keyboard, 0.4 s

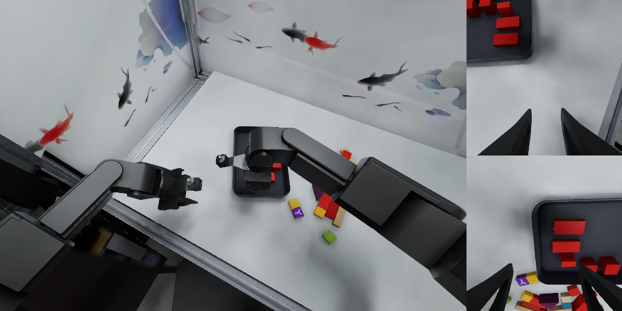R 62 557 238, -1 100 -2, 6 3 100, 73. L -110 570 187, 57 82 6, -4 10 -99, 32. Base. Camera 682, 0 87 49, 100 0 0

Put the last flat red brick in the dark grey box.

R> d11 r6 s2 i1 q2 l1
